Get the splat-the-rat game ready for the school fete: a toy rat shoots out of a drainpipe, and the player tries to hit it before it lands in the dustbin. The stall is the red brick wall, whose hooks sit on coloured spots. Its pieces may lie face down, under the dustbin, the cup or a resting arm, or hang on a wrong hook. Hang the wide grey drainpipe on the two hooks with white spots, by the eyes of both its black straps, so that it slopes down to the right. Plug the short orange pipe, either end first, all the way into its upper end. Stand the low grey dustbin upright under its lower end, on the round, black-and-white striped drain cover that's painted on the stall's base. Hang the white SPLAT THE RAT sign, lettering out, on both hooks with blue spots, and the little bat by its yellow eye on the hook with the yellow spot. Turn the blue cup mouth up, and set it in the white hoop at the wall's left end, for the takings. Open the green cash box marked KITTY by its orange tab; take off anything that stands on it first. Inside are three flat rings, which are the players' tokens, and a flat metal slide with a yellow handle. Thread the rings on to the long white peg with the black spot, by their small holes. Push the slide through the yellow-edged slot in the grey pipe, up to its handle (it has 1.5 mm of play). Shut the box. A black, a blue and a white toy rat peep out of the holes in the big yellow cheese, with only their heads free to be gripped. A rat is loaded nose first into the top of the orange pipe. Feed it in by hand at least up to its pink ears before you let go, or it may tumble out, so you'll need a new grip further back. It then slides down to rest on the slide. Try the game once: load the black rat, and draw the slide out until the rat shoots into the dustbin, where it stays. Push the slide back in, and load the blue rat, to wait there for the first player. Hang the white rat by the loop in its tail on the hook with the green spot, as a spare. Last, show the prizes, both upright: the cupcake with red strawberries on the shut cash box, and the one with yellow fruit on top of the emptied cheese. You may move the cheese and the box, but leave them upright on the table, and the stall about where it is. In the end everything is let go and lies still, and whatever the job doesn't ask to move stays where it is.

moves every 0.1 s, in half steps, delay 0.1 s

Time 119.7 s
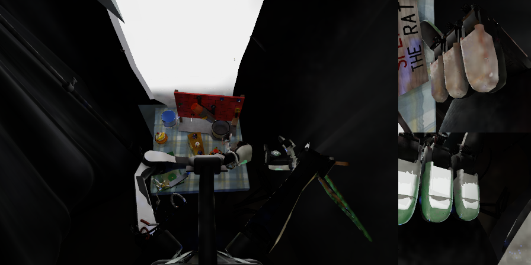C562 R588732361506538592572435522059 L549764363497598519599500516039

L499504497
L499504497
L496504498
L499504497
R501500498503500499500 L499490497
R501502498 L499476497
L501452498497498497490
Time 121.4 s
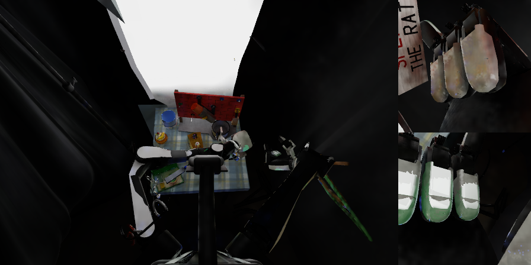C562 R588732362506537593572434521059 L548750362520597485586490551039

L501450529490476483490
L501450529490476483490
L503452525489476480490
L500452526489474480490
L497454527489474480490
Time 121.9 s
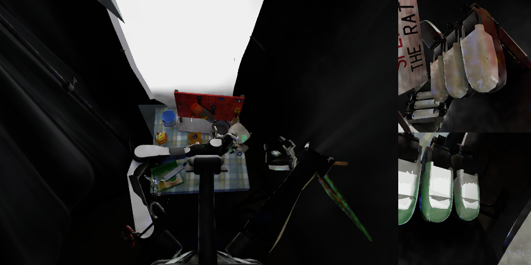C562 R588732362507537593572434521059 L548745364539588474570489571039

L497454527489474480490
L498456525488476482490
L498456525488476482490
L498454525487474479490
L498454525489474480490
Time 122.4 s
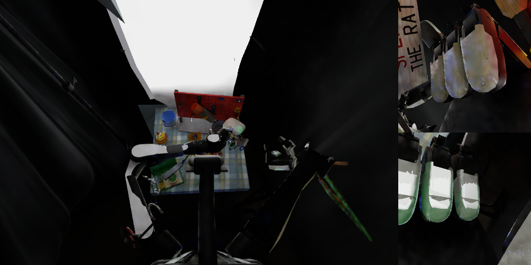C562 R588732362507537593572434521059 L547740366560574470550495586039

L496456526489474480490
L496458524489474480490
L497458523488474482490
L497458523488474482490
L498456521489476480490
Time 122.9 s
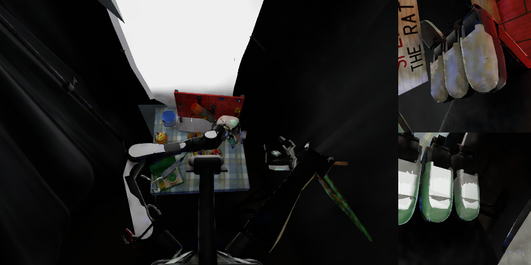C562 R588732362507537593572434521059 L547735369578557475527505596039

L496458520489476480490
L495458522487474479490
L496460520487474479490
L496460520489476480490
L497460518488476482490
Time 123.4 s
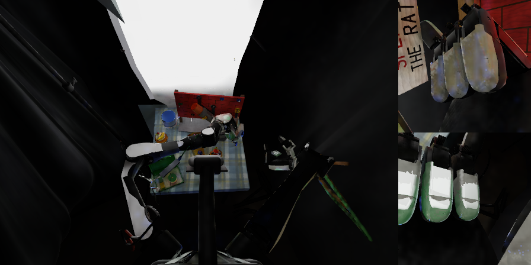C562 R588732362507537593572434521059 L546731372592537487506520598039

L497458518488476482490
L498458516487476479490
L498458516487476479490
L496460516488474482490
L498460516488474482490
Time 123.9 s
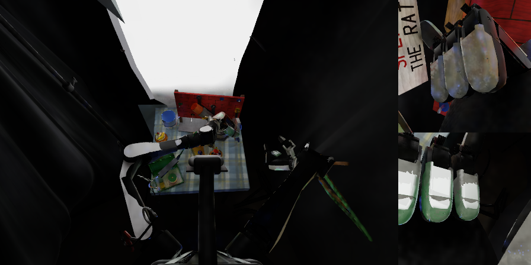C562 R588732362507537593572434521059 L544727375598520505488538592039

L498460514489476480490
L499460513487476479490
L497460514487476479490
L497460514489476480490
L497460514489476480490
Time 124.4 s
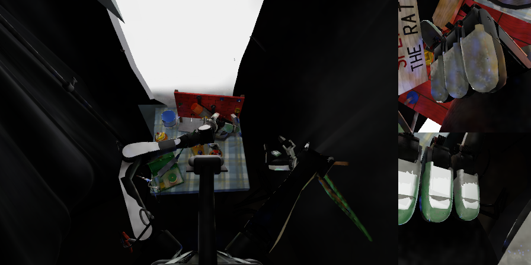C562 R588732362507537593572434521059 L543722377596505527475557578039

L497462514486478481490
L497460514486478481490
L497458514487476479490
L497460514489476480490
L496462516489476480490
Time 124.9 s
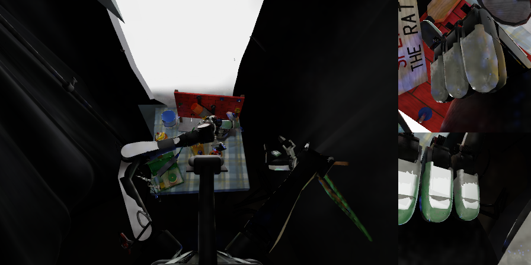C562 R588732362507537593572434521059 L542719380587495549470574560039

L497462514487476479490
L497460514487476479490
L498458514489476480490
L498460514489476480490
L499460513487476479490
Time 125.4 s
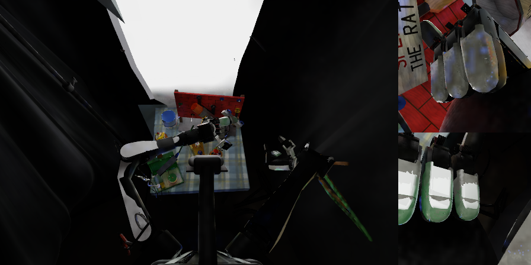C562 R588732362507537593572434521059 L540715382571491570473588539039

L499462513487476479490
L501460513489478480490
L502460512489478480490
L502462512489478480490
L502462512489478480490
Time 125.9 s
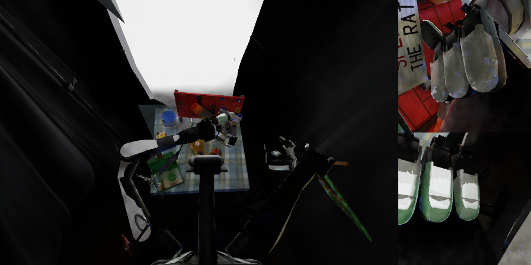C562 R588732362507537593572434521059 L538712385550494586482597517039

L504466510495488487490
L506466511495488487490
L503466514492480484490
L505466513493482484490
L509468510496488488490
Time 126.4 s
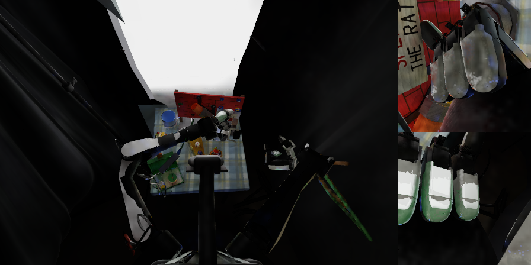C562 R588732362507537593572434521059 L537711387532501595494600501039

L508470506501496492490
L508470506506500496490
L507470505507502499490
L507472505507504499490
L507470505509504499490
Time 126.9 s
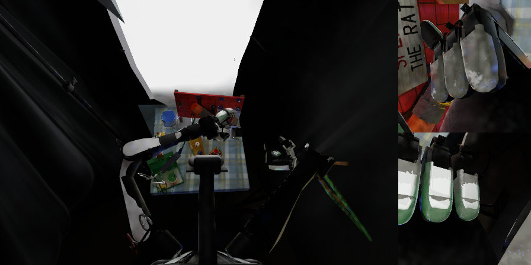C562 R588732362507537593572434521059 L537711388527504596498600497039

L505472504509504499490
L506478502507502499490
L504488502
L502494501
L500496500
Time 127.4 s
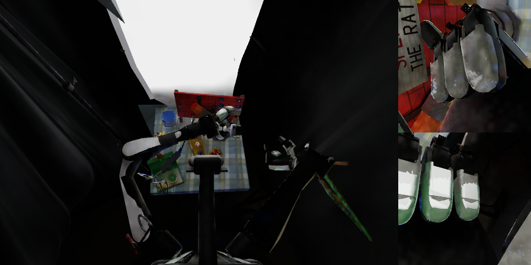C562 R588732362507537593572434521059 L537707389528501596499600500039

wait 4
L501498503
L502498505
L502496512
L503494514498500499490
L501494513
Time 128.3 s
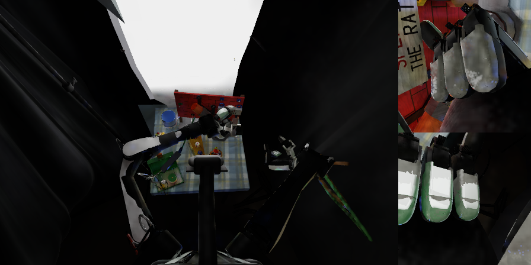C562 R588732361507537593572434521059 L538707389529500596499600500039

L501496513
L501498513
L502498512
L501500513
L500502515
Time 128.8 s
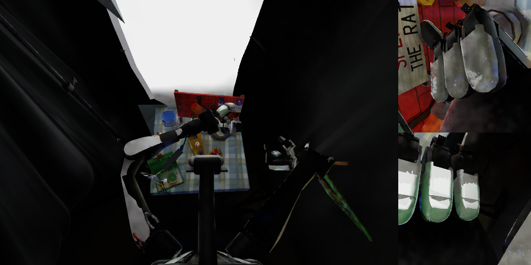C562 R588732361507537593572434521059 L538706392529500596499600500039

L499504513
L500508511
L502512512
L502510510
L501514509
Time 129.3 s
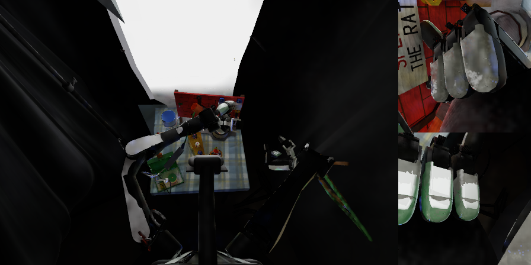C562 R588732361507537593572434521059 L538706395529500596499600501039

L501514509
L500514506
L500512506
L500510504
L500508504
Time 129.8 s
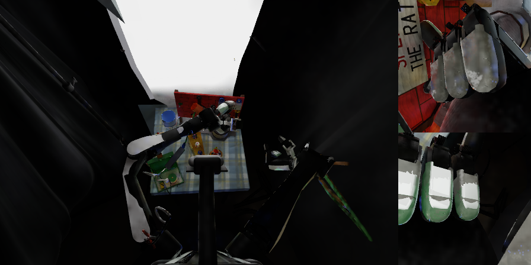C562 R588732361507537593572434521059 L539707396529500596499600501039

L499508502
L500506500
L500504500
L500504500
L498504499
L498504499
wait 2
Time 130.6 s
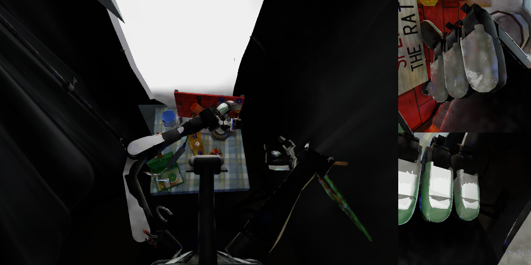C562 R588732361507537593572434521059 L539708397529500596499600500039

hold
L500500500498500499523
L500500500498500499523
L500500500500500500519
L500500500500500500512
L500500500500500500508
L500500500500500500507
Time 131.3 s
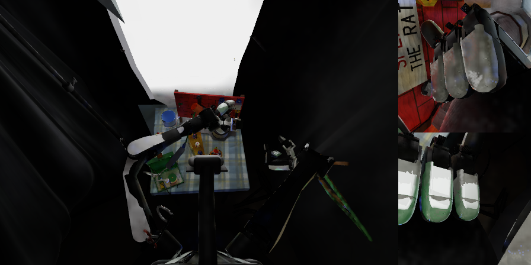C562 R588732361507537593572434521060 L539708397529500596499600500050

L500500500500500500506
L500500500500500500505
L500500500500500500505
L500500500500500500505
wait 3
L496500488
L492500477
L488500456
L481502442498500499500
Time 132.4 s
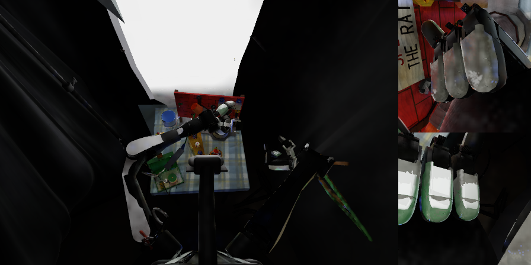C562 R588732361507537593572434521060 L538708394528500596500600500052

L472506432488500497500
L464510431481500494500
L464508451483498495500
L457510458481496494505
L449516455475494492505
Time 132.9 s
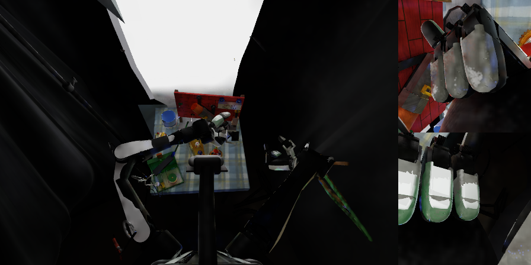C562 R588732361507537593572434521060 L532711380528511595503599488052

L452514463477494493505
L450518464475494492505
L444520462474492489505
L453518468478494491505
L448520468477492493506
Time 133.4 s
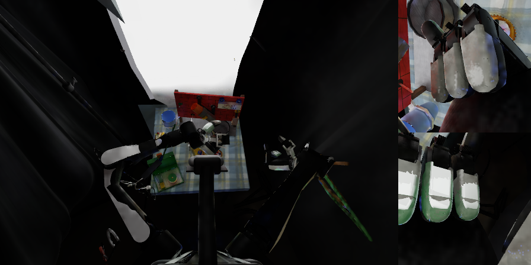C562 R588732361507537593572434521060 L522715370525529592511594468052

L444524464473492491506
L453522468477494493505
L447524472477492493505
L443526466473492491505
L452524469477492493505
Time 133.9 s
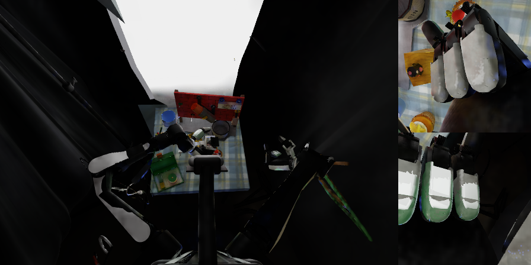C562 R588732361507537593572434521060 L512720362524544586520585451054

L447526472476492495506
L445526466473492491506
L453524468477492493505
L445528471476490495505
L443530466473490491505
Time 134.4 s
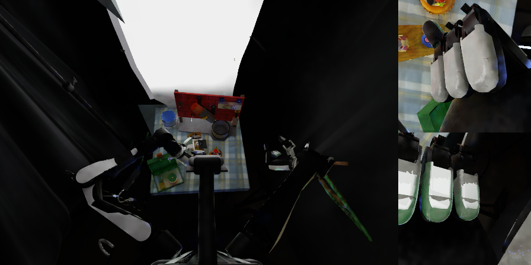C562 R588732361507537593572434521060 L501726354523560577528572436055

L452526469477492493505
L447528472476490495506
L445532466473490493505
L451530471476490495505
L444530473476488496505
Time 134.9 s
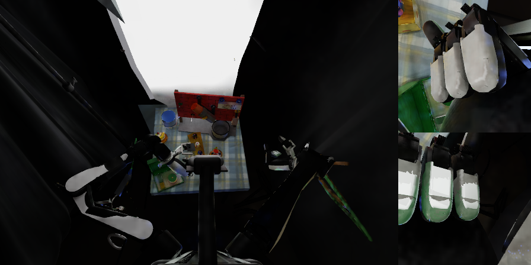C562 R588732361507537593572434521060 L491732345524573564535554424056

L444532468473488493505
L449530472476490495500
L446532473477488497500
L445532466474486496500
L451530471476488496500
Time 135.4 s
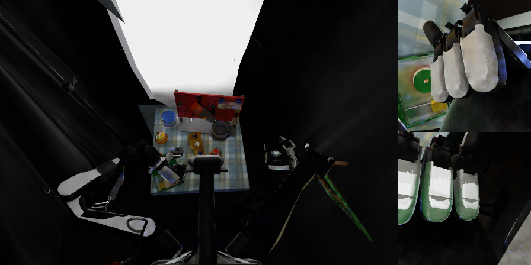C562 R588732361507537593572434521060 L480739337525583550544536418057

L448530470475488498500
L450530469476488496500
L455528468477490497500
L461526475481488499500
L472520480482490497500
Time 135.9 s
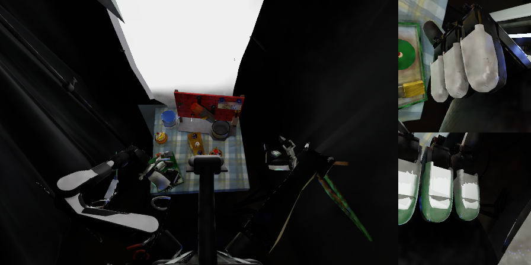C562 R588732361507537593572434521060 L469746328525591534553517417057

L473518480484492498500
L479514487487494499500
L483512489489494500500
L489510491492496499500
L489510491493496497500
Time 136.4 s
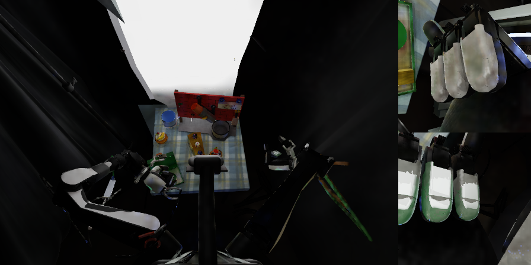C562 R588732361507537593572434521060 L465749325525593527557508418057

L490510492493494497500
L489512491490494498500
L490510492492496499500
L495506496
hold
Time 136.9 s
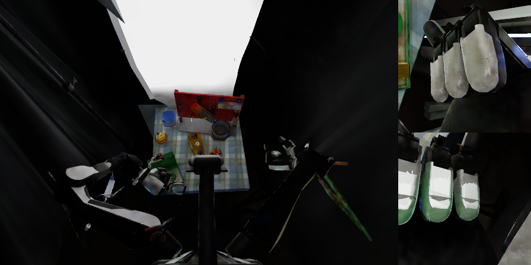C562 R588732361507537593572434521060 L463751323526594522560502420057

hold
hold
L504514506499498497500
L507526509
L509532510
L508522506
